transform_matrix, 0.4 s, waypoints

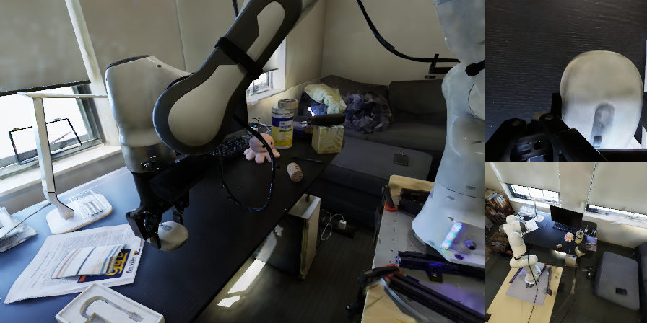R 518 376 144, -1 2 -100, -5 100 2, 62. Camera 154 625 504, 50 -75 -44, -85 -53 -5
matrix: -0.999 -0.047 -0.006 0.518 -0.047 0.999 0.015 0.376 0.005 0.016 -1.000 0.144; gripper: 0.062

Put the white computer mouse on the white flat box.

matrix: -0.997 -0.073 0.003 0.528 -0.073 0.997 -0.002 0.516 -0.002 -0.002 -1.000 0.098; gripper: 0.023
